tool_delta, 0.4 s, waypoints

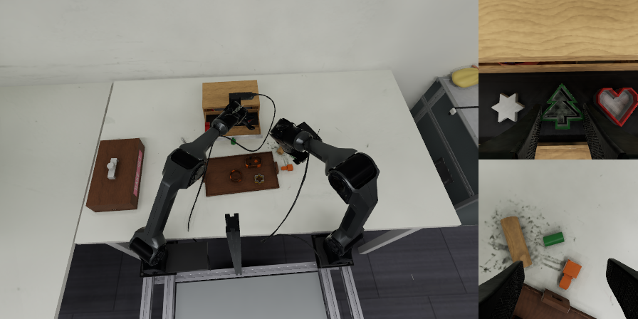R 193 852 512, 33 92 22, 56 0 -83, 79. L -27 878 684, -2 85 52, 100 0 4, 39. Camera 954, -1 87 49, 100 1 0

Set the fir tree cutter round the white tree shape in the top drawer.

R500500500500500500501 L496499505501499500489
